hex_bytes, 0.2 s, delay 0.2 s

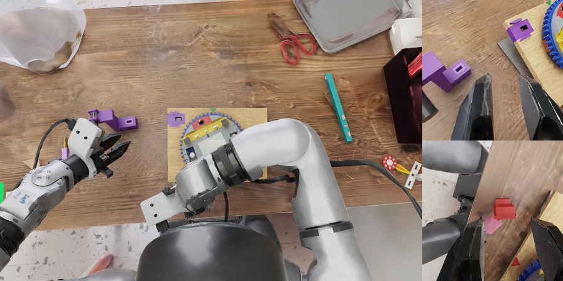R -58 659 29, -18 98 -7, -41 -1 91, 39. L -189 606 151, 52 59 61, 82 -14 -56, 23. Camera 737, 0 97 24, 100 0 0

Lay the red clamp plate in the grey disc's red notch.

7F88088538008008007F3800800800800800800B1F
